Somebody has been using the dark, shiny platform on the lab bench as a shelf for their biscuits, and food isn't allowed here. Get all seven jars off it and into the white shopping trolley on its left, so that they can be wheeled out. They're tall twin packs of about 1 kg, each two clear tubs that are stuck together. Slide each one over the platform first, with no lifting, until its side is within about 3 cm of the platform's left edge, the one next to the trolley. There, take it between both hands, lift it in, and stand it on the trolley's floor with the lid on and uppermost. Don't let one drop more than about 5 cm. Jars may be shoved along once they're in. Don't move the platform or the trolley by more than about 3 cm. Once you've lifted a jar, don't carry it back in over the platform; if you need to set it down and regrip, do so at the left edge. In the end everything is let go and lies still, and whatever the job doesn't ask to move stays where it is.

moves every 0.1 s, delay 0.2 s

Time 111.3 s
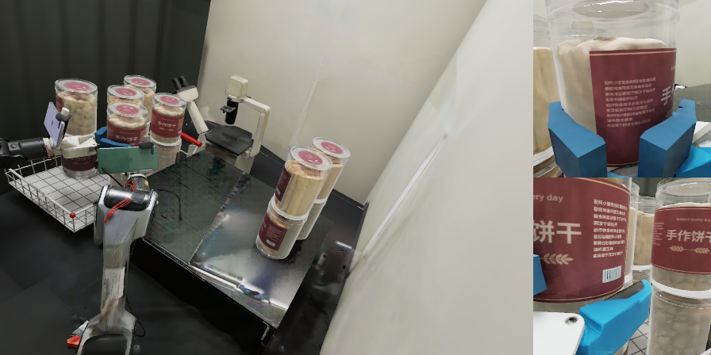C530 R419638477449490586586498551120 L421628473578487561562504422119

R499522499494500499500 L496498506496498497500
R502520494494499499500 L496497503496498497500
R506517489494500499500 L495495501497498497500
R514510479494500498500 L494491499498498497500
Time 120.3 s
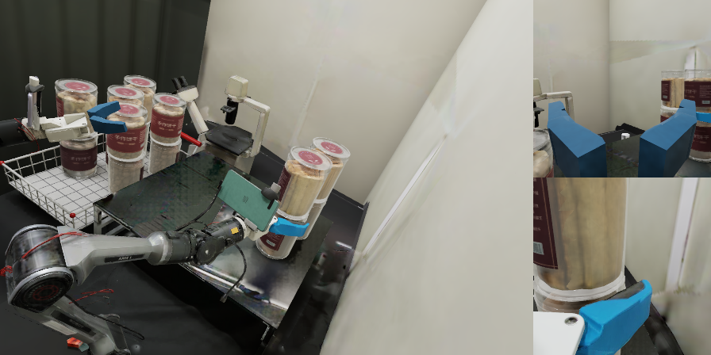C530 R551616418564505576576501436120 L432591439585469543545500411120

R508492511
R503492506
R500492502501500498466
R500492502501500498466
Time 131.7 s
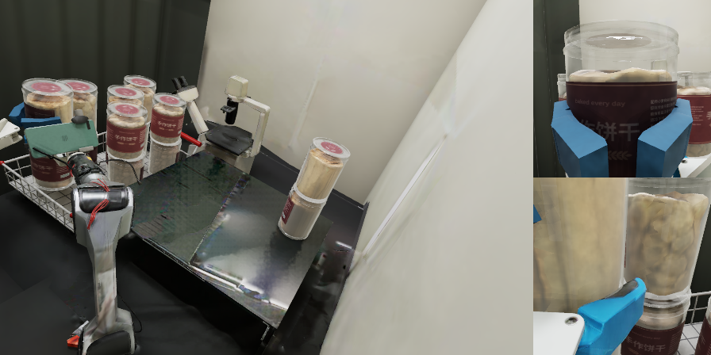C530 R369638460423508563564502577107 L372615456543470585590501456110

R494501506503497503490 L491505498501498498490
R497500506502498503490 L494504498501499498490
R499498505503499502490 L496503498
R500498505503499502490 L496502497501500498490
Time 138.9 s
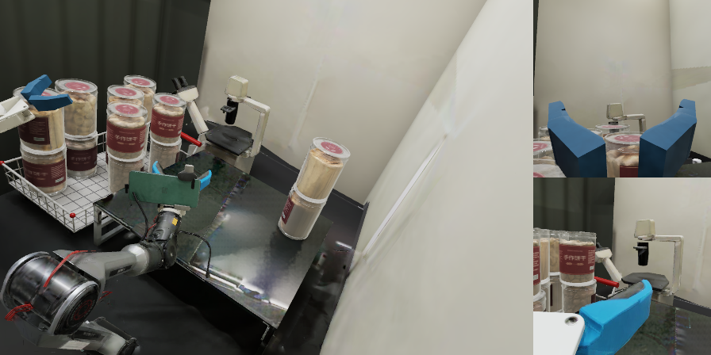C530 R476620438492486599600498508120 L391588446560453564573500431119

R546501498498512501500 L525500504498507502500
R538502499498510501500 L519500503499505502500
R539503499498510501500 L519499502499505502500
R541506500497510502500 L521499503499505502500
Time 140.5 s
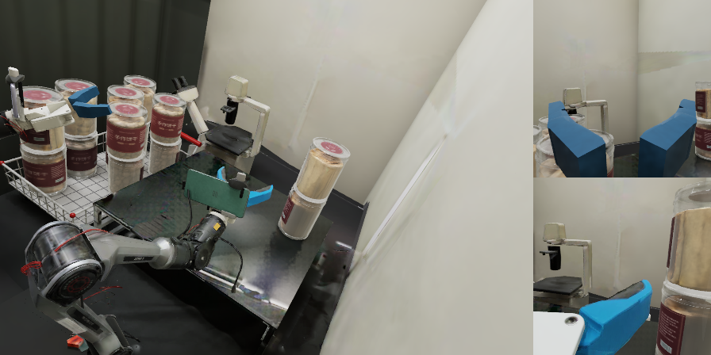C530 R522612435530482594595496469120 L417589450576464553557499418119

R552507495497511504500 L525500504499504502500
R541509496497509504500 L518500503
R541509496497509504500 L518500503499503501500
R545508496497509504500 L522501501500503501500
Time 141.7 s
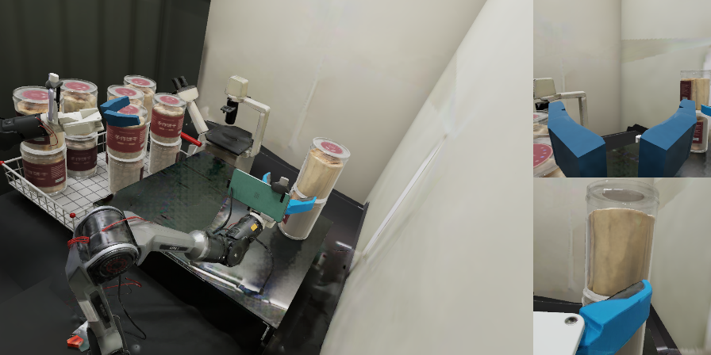C530 R553608432549483586587498450120 L435591452583469547549499413119

R520512497497504504500 L508500501
R519513497497504504500 L507499501
R518514498498504504500 L506500501500501500500
R518514498498504504500 L507500500
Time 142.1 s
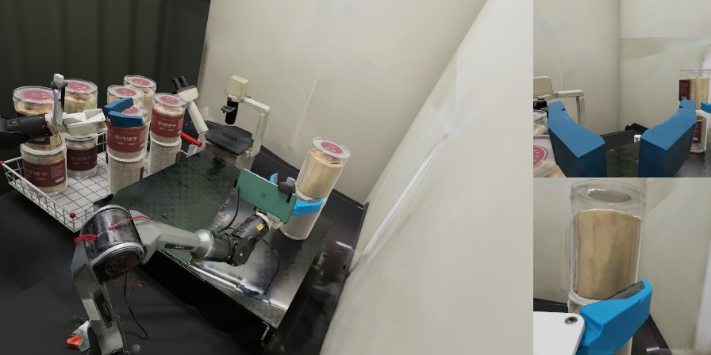C530 R557607431551483584585498448120 L437592452583470547549499413119

R516513498498503504500 L505500500
R513512497498503504500 L504499500
R511513497498502504500 L502499500
R509514498497502503500 L502499500
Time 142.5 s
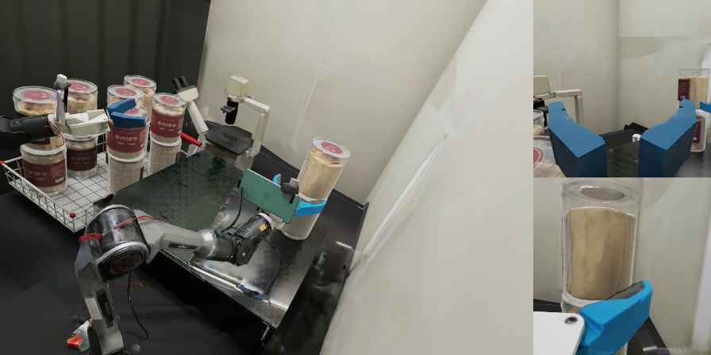C530 R558607431552483584585499447120 L438592452583470546548499412119

R509513498497502503500
R508513499497502503500
R507511499498501503500
R505508500
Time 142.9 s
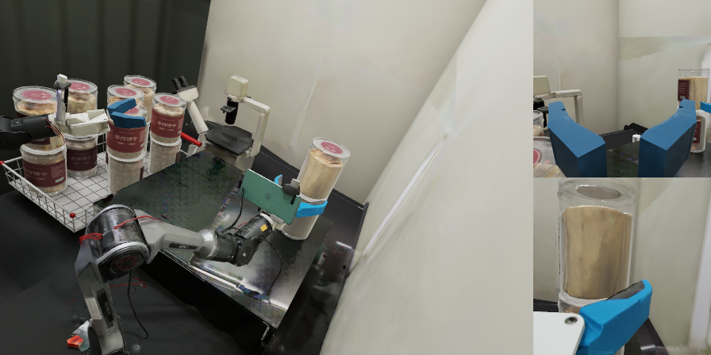C530 R560608431553485583584499446120 L439592452583470546548499412119

R502504500
hold
hold
hold
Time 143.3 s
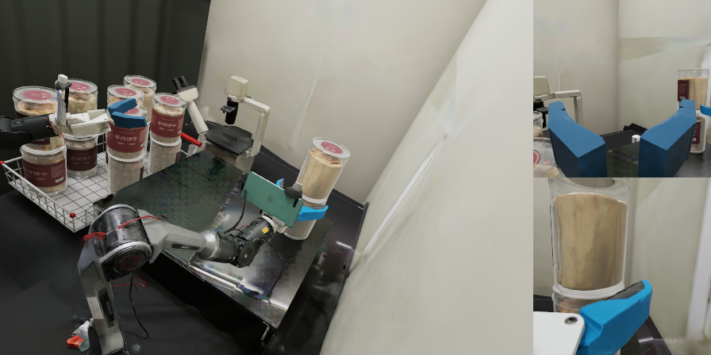C530 R561611431554487583584500446120 L439592452583470546548499412119

R502499504
R505499508
R510499515
R514499522
R517499528500499501500
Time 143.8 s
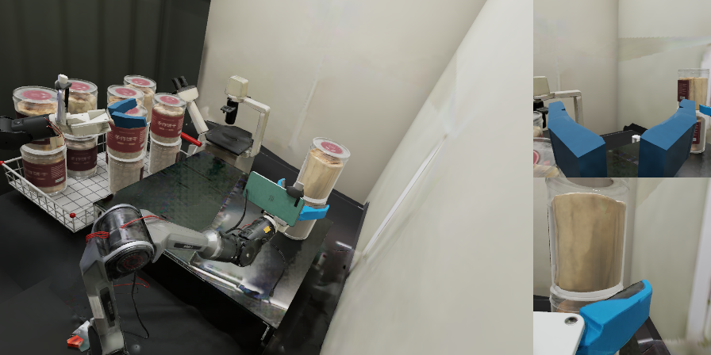C530 R563610432554487583584500446120 L439592452583470546548499412119

R519499531
R518499531499499500500
R516500530
R512500523
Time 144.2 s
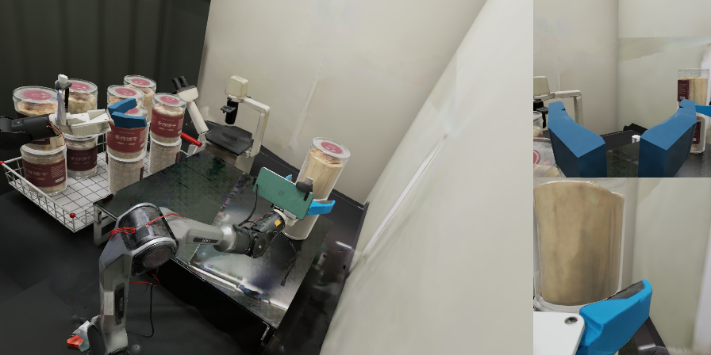C530 R569610442553488584585501447120 L439592452583470546548499412119

R508500518
R504499510
R501498505
R499498502501499500465
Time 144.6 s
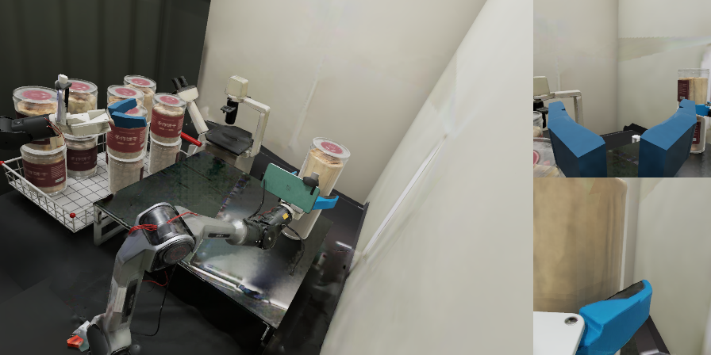C530 R573611448552489584585500447120 L439592452583470546548499412119

R498498502501499500465
R498498502501499500478
R498498502501499500478
R498498502501499500478
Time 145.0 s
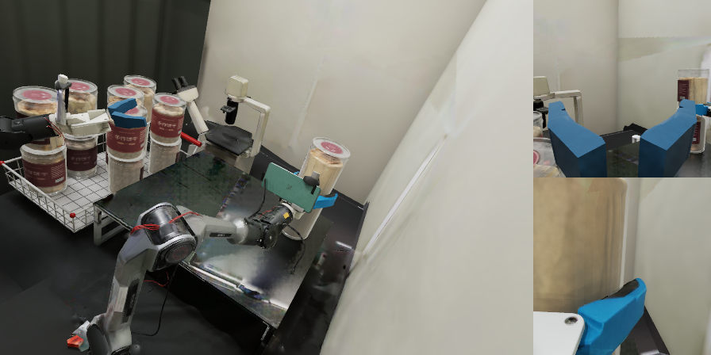C530 R573611449552489584585500447108 L439592452583470546548499412119

R495497504
R491496506501498501490
R480495512502495501490
R470493517502493502490
R458494523502490502490
R446494529502488503490
R442493530503487503490
R439494529503487502490
R440494526503487502490
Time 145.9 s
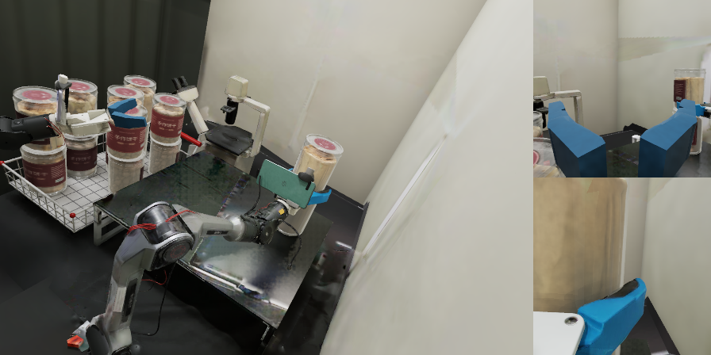C530 R564611454547490587588500452108 L439592452583470546548499412119

R442493523503487502490
R441494521503487502490
R440493519503487502490
R439493518503487502490
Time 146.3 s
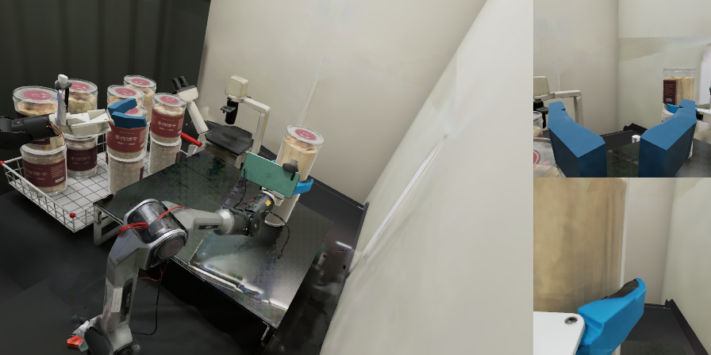C530 R549611461538490592593500462108 L439592452583470546548499412119

R437494517503487502490
R437494516503487502490
R438493515503487502490
R438494513503487502490
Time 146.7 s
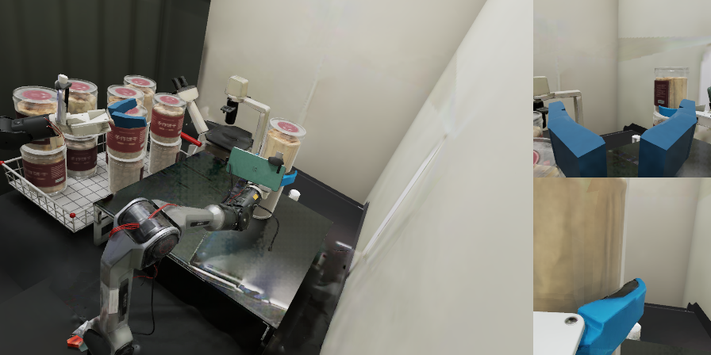C530 R535611465528490595596500472108 L439592452583470546548499412119

R438493510503487502490
R438493508503487502490
R437493507502487502490 L500500501500500502500
R437494506502486502490 L500501501499501503500
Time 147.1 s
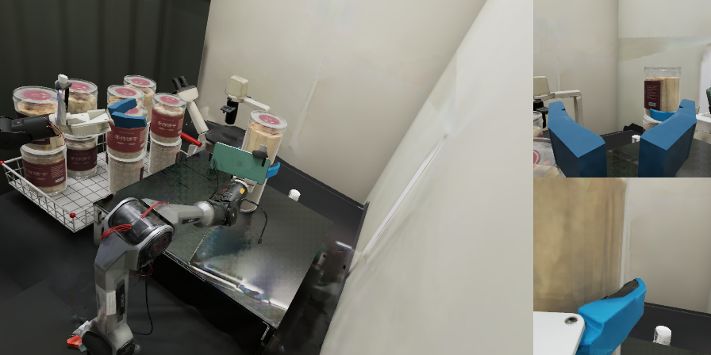C530 R520611469519490598598500481108 L439591452583470546548499412119

R438494504502487503490 L500503503498501503500
R437493502503487503490 L500506505497500505500
R437492500503487502490 L499506508497500505500
R438493499503487502490 L498506509497500506500
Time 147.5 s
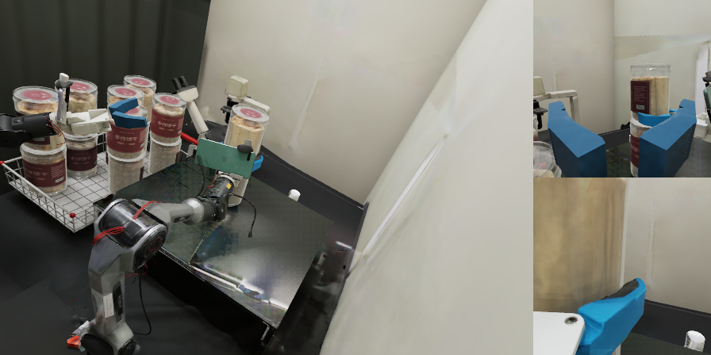C530 R507611470510490599600500490108 L440591451585472544546500411119

R438493497502487502490 L498504509498501503500
R438494495502486503490 L498503509499502501500
R439493493502487503490 L498502509500502499500
R439492491502487503490 L499500507501503497500
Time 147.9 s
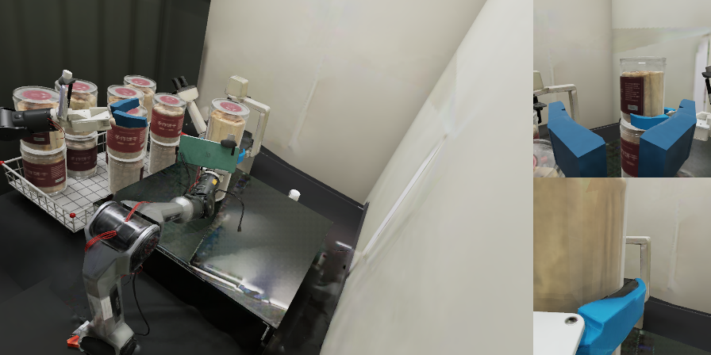C530 R490611470498490599600501502108 L440592454587476543544500410119

R439493490502486503490 L499498505502504496500
R440494489502486502490 L499498504502504495500
R441493486502487502490 L505501503500502497500
R440493484502487502490 L512503503
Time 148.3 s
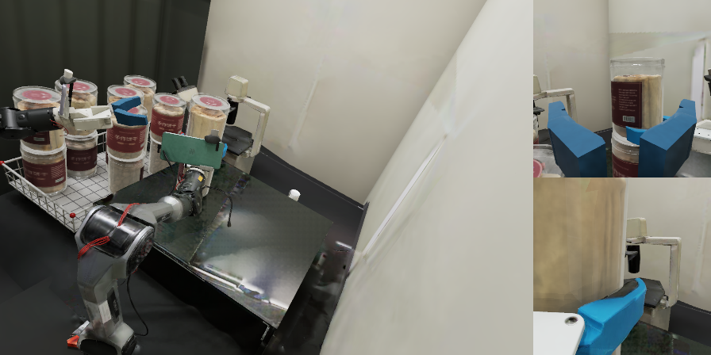C530 R477611469489490599599501511108 L440590455587471539541501409119

R443493484502487502490 L514504505
R445491483503488501490 L517502506
R448492482503489501490 L519502508499497500500
R456491483503490501490 L520504509499497500500
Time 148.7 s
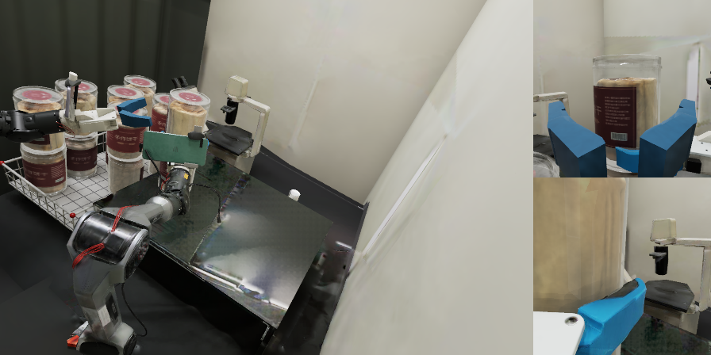C530 R463611466479490597598501522107 L445591455588470537539501408119

R465491486502492501490 L519505509499497500500
R477491489502494501490 L516505509498497501500
R484491491502496501490 L514504508
R487490492503497501490 L508503506
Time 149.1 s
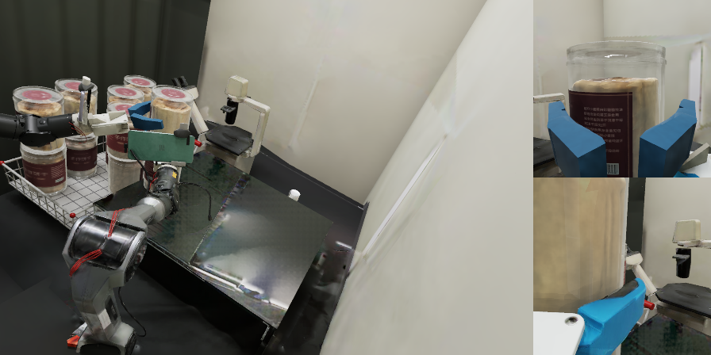C530 R454611463473490596596500527107 L452592456587470538540501409119

R487490492503497501490 L503504505
R487490492503496501490 L501504504
R487491492503496501490 L500504503
R488491493503497501490 L500504503499499501465
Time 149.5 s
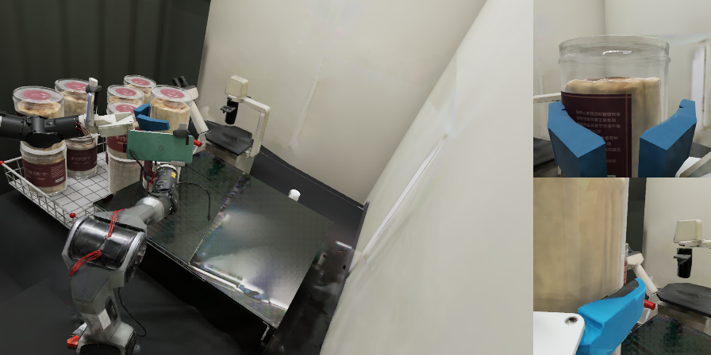C530 R454611463473490596596500528107 L454591457587470539541501409120

R490491494503497501490 L500504503499499501465
R490491496503497500490 L502504500499500501477
R490491496503497500490 L501504500499501500478
R490491496503497500490 L501504500499501500478
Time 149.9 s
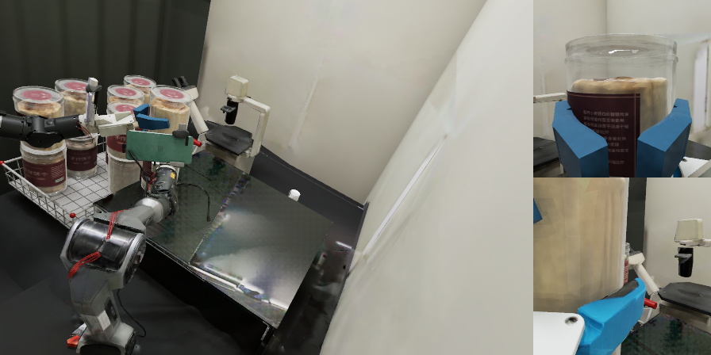C530 R453611462472491596596501528107 L453592458587470540542501409107

R489488493503497500490 L495498496
R487485491503497500490 L489494492
R487483490503497500490 L486492490
R488482490503497500490 L484489490
R490480492504498501490 L485487491
R491474489504498501490 L488482488
R491469486505499501490 L490476484
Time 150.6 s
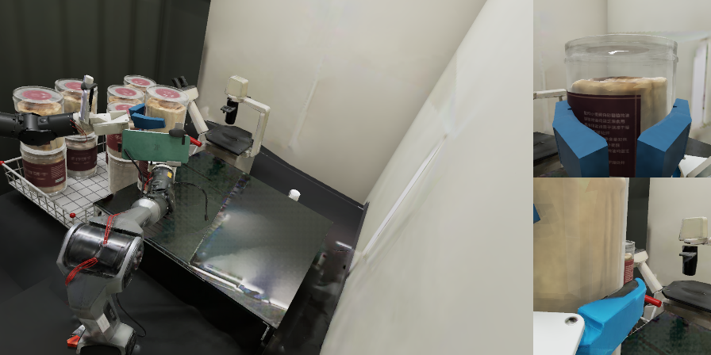C530 R450612460471493595596501529107 L450591456587473541542499409107

R493470488506499500490 L493477485502500498490
R495470491507499500490 L494478488503500497490
R496470494508499499490 L495478491504500496490
R497471496508499499490 L495478492505501496490
